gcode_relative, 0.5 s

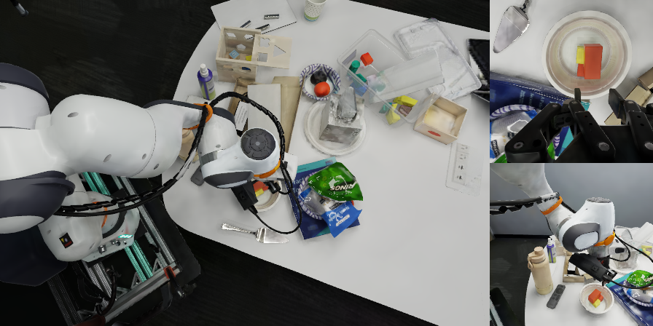R 456 -154 142, 11 -3 -99, 3 100 -3, 41. Camera 280 -306 1076, 15 23 -96, 84 -55 0

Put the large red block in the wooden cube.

G91 G1 X-17.4 Y6.7 Z-36.4 A-2.9 B-9.8 C-0.7 S40.8
